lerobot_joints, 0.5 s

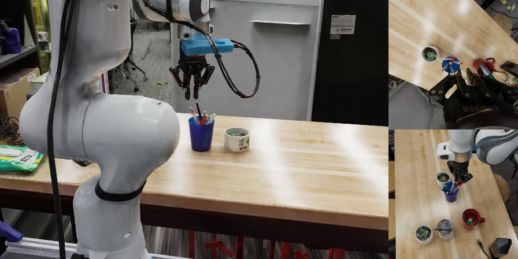R joints -4 1 -3 -123 3 126 -40, 544 -57 187, 1 2 -100, -52 86 2, 23. Camera -527 -234 529, 91 14 -38, 16 -99 0
{"j1.pos": -4.0, "j2.pos": 1.4, "j3.pos": -2.7, "j4.pos": -123.1, "j5.pos": 2.9, "j6.pos": 126.1, "j7.pos": -39.6, "grip.pos": 26}

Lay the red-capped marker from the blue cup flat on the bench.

{"j1.pos": -5.8, "j2.pos": 3.8, "j3.pos": -4.1, "j4.pos": -120.6, "j5.pos": 3.3, "j6.pos": 123.6, "j7.pos": -45.4, "grip.pos": 27}
